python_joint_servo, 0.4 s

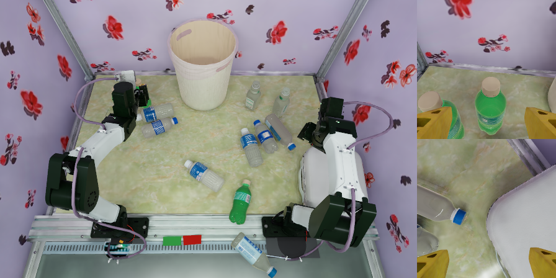R joints -13 70 63 -60 9 20, 261 -395 172, 34 -25 -91, -58 -81 0, 66. L joints -10 87 56 12 -16 -5, 467 272 222, 94 12 -32, 13 -99 -1, 58. Camera -165 0 946, 49 -1 -87, -1 -100 1
right.servo_j([-0.230, 1.221, 1.098, -1.040, 0.157, 0.354])
right.gripper.move(0.066)
left.servo_j([-0.171, 1.517, 0.973, 0.207, -0.288, -0.085])
left.gripper.move(0.058)

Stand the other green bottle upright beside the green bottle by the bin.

left.servo_j([-0.197, 1.434, 0.922, 0.137, -0.304, -0.114])
left.gripper.move(0.059)
